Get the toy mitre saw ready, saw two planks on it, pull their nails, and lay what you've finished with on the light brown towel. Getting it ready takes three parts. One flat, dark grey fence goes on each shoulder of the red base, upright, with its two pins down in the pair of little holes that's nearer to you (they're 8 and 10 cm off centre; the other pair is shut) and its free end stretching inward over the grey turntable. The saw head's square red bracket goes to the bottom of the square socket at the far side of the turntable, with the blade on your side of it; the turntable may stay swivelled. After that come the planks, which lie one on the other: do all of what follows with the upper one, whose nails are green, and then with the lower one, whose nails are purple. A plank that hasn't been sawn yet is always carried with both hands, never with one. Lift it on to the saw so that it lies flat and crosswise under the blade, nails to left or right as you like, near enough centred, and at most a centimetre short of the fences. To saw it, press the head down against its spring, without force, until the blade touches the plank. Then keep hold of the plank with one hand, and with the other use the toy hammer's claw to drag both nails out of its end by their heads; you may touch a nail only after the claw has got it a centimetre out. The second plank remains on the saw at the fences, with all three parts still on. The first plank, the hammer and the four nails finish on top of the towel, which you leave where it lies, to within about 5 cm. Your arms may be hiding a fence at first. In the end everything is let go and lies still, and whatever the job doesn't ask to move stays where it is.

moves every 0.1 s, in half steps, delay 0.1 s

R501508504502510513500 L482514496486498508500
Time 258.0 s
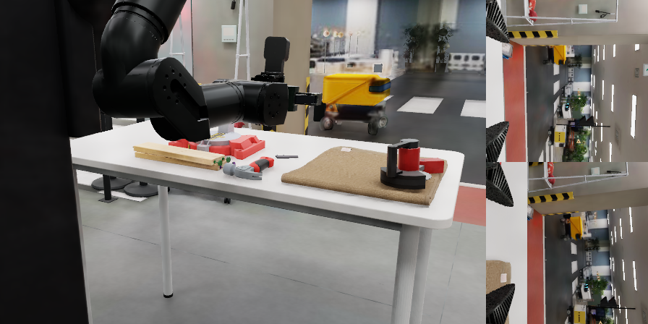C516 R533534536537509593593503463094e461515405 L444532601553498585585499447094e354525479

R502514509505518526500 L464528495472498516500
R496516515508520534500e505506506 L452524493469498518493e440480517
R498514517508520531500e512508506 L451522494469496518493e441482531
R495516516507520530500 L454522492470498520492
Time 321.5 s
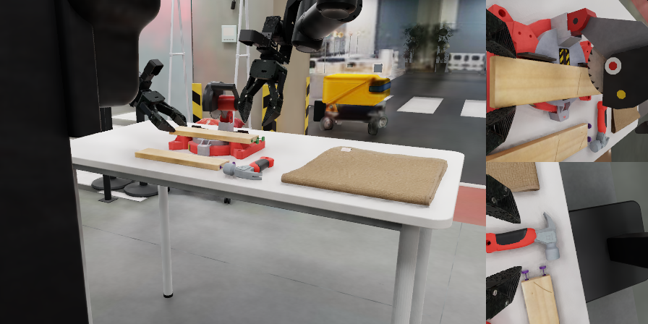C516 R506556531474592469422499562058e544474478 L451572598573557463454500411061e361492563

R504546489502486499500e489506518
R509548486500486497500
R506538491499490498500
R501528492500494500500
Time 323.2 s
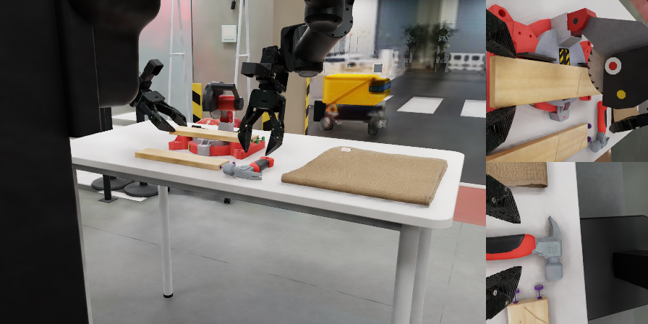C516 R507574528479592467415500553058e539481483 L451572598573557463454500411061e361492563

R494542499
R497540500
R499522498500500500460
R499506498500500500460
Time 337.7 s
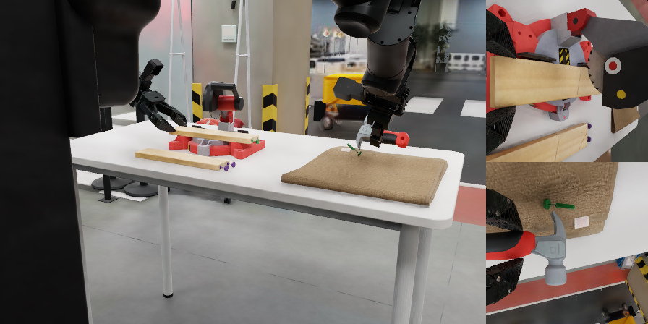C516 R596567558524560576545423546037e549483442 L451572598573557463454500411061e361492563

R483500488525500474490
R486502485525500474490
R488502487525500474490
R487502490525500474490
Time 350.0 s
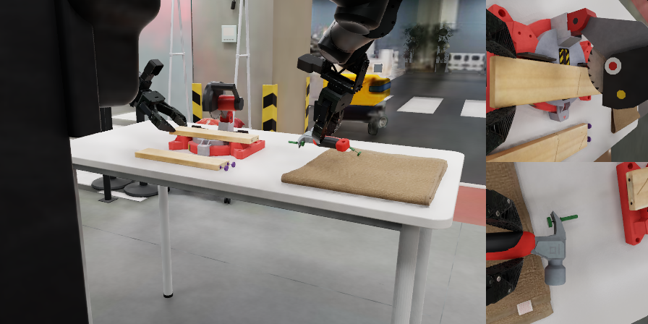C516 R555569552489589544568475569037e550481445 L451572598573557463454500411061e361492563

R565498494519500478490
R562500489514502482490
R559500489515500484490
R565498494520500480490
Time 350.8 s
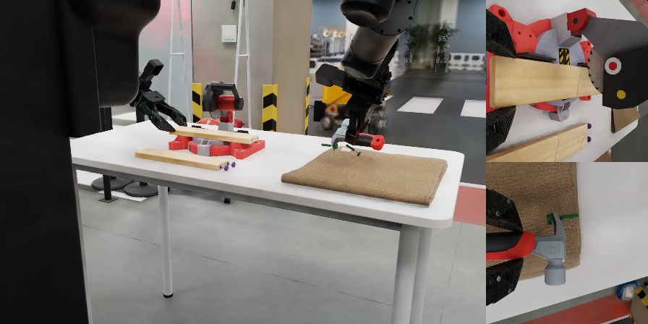C516 R578567551511575565556442558037e550479435 L451572598573557463454500411061e361492563

R524502492508502491490
R510498493514500485490
R502494493524500475490
R488502484525498474490
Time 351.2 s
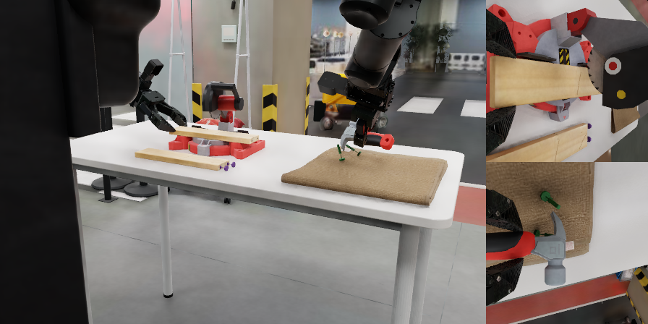C516 R583566550520565573549429550037e549479431 L451572598573557463454500411061e361492563

R484508482522498473490
R485504484522500473490
R484504485524500475490
R482504486524500475490
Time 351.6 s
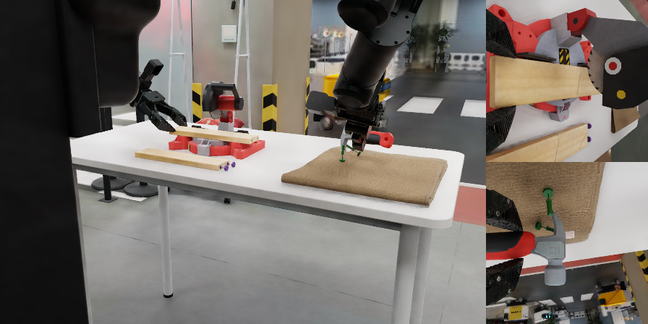C516 R582564548531545584532412535037e547481427 L451572598573557463454500411061e361492563

R484506485524500475490
R489510488514500485490
R494514492
hold
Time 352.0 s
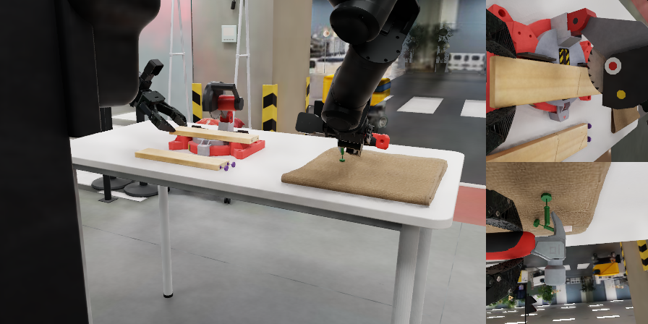C516 R579565546536529589520405523037e545486427 L451572598573557463454500411061e360492563

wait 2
R500476500 L486490475
R500454500498500501490 L473478450
R502454499 L473480450
R503462498495500506490 L478490444
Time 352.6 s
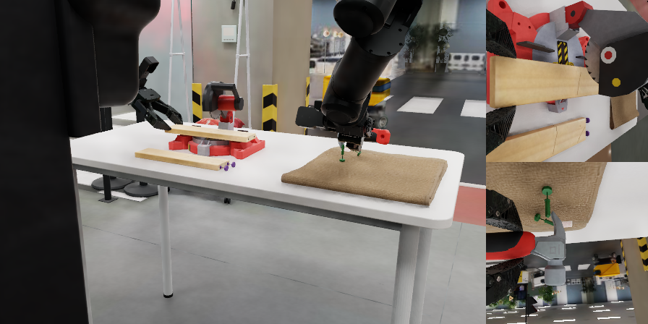C516 R579560546536530588520405524037e546482425 L447569593573558463455501411061e352488561

R502472493490502513490 L475496436
R505466496491502512490 L468502437
R504472495489502516490 L470500433
R506478491484502519490 L469498431
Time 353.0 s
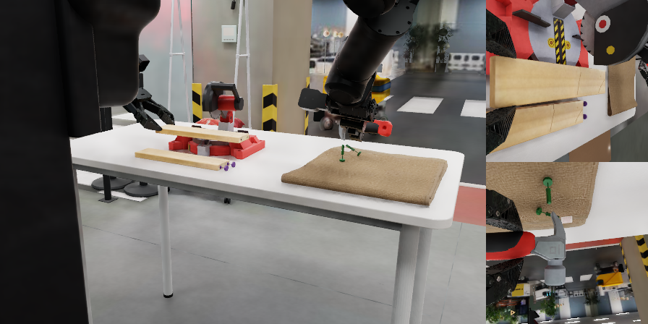C516 R579556544535539585529409530037e548475423 L443568582573557463455501411061e342484558

R507476492488502517490 L469500436
R506476491484502519490 L487500432497500500490
R506482485479502526490 L502502426
R508478494489502516490 L507502445
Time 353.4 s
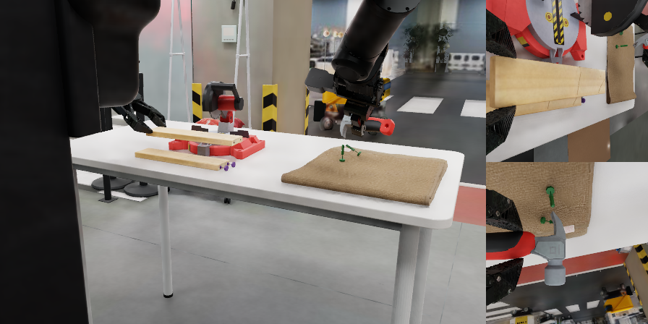C516 R580554541529555578543419541037e549468421 L439567570574557464455501411061e334481554

R509482496493502510490 L527502460498500501490
R502496486488502517490 L549504466
R509488486486502518490 L564500455e516524501
R514488485488502517490 L566500458499500498490e520528503
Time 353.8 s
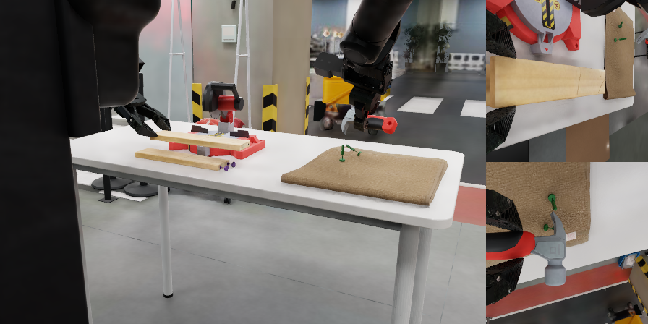C516 R581552539523565573553429547037e550464420 L445568562573558464455500410061e334481554

R512492486488502517490 L567500463
R512494483485502516490 L567500460
R510492493490502510490 L547498473
R510492493493502510490 L547498473499498498490
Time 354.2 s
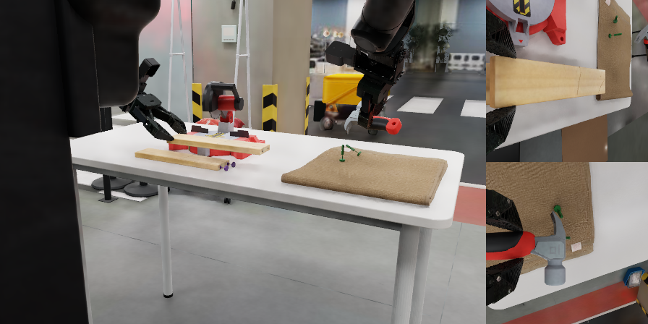C516 R582552535516574565561441553037e550462420 L457569555574557464456500410061e339486555

R505498486489502516490 L557502473
R509496486488502517490 L571498457
R508494494491502512490 L548498471
R508500494491502512490 L547498473
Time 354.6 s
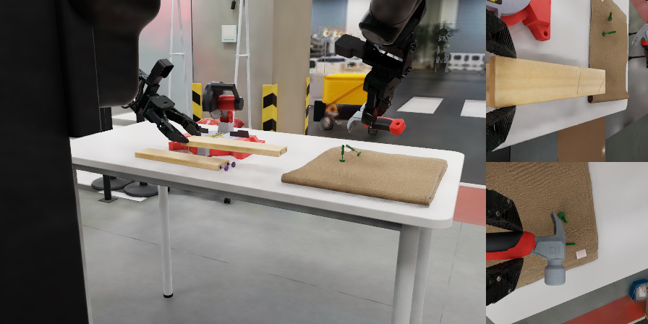C516 R584552532509581559567452556037e550463421 L468569549574557465457500410061e346490557

R504508489489502516490 L556502471498498501490
R508510487486504518490 L570500460
R507506492491502512490 L547500473e530526497
R506512498493502510490 L546500475500498500490e531528494
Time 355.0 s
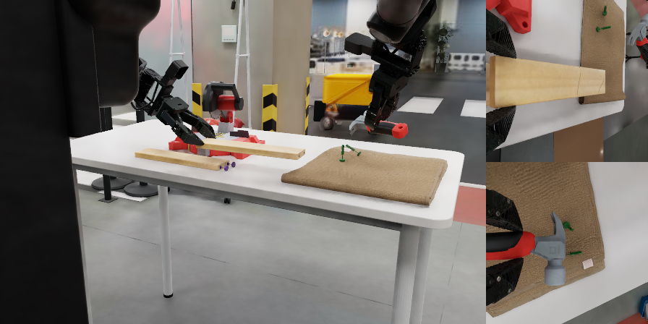C516 R584554530501586551573464559037e551465424 L479569543574557465457500409061e353495558

R504526492489502516490 L556504471
R506534491486504518490 L569498456
R506522495491502512490 L545500474
R504530495491502512490 L543502478
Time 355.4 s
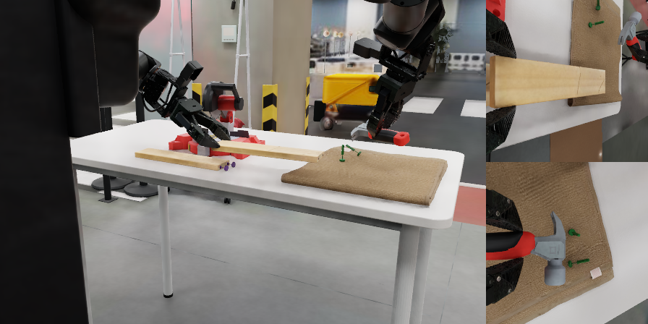C516 R585559528493589544576477560037e551471429 L490569537575557466458500409061e362500558

R503544490488502517490 L556504475500496500490
R501554492484502519490e493554548 L570498463
R503536498491502512490e492540533 L546500475
R501530502496504511490 L545504477
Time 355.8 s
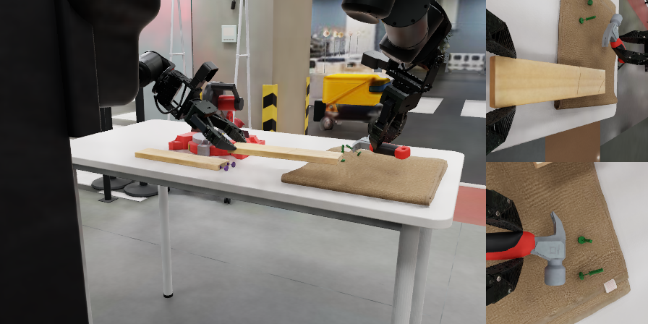C516 R586568526484592536579490561037e550478436 L500570532575557467459500409061e371503557

R502536493493502510490 L555506474
R501542494491502512490 L568500461498498501490
R500530497494502509490 L545502477e541520482
R502522499 L545500477e542520479
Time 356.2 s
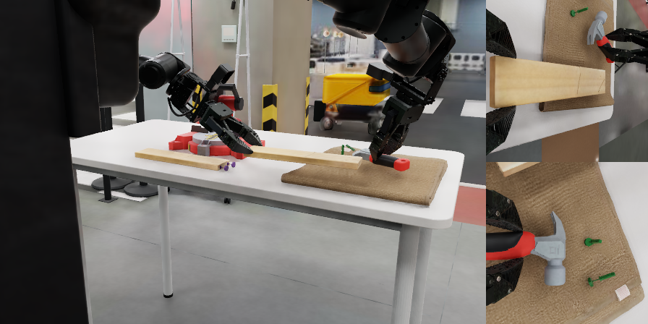C516 R586575525478592532580499560036e549483442 L511570527575557467460500408061e381506555

R502520499 L554506472
R499524498 L568502461
R497518500 L545504477
R497508500 L543504478500498500490
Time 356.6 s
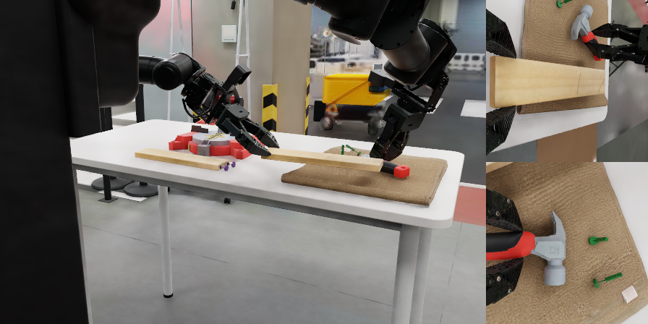C516 R586579525477592532581500559036e548485445 L522570521575557467460500408061e391509551

L554506475
L561502465
L546506475500498500490
L532514483
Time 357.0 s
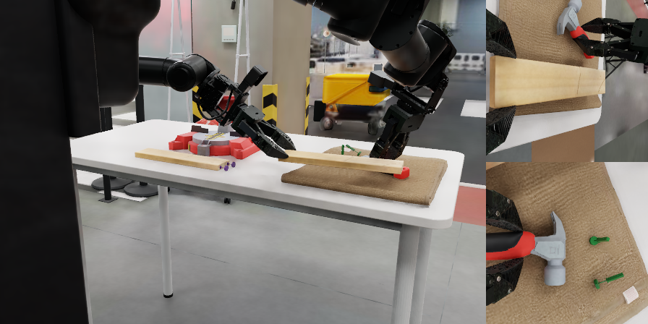C516 R586579525477592532581500559036e548486445 L532570516576557468461500408061e401510547

L525518484
L524516485
L519512486
L510508490
